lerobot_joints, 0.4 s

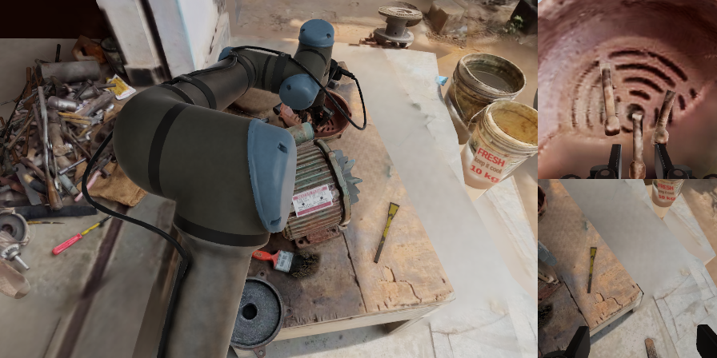R joints -73 -54 -110 -78 83 15, 376 -277 439, 49 1 -87, 1 -100 0, 87. L joints -84 -139 -65 -61 89 16, 813 166 38, 11 -3 -99, -17 -99 1, 30. Camera 137 -13 781, 51 23 -83, 42 -91 0
{"right_j1.pos": -72.7, "right_j2.pos": -54.2, "right_j3.pos": -110.2, "right_j4.pos": -78.0, "right_j5.pos": 83.3, "right_j6.pos": 14.5, "right_grip.pos": 100, "left_j1.pos": -83.8, "left_j2.pos": -139.2, "left_j3.pos": -65.2, "left_j4.pos": -60.7, "left_j5.pos": 89.2, "left_j6.pos": 15.6, "left_grip.pos": 35}

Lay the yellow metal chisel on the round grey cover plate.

{"right_j1.pos": -72.7, "right_j2.pos": -54.2, "right_j3.pos": -110.2, "right_j4.pos": -78.0, "right_j5.pos": 83.3, "right_j6.pos": 14.5, "right_grip.pos": 100, "left_j1.pos": -85.5, "left_j2.pos": -136.2, "left_j3.pos": -67.9, "left_j4.pos": -57.9, "left_j5.pos": 90.0, "left_j6.pos": 12.1, "left_grip.pos": 35}
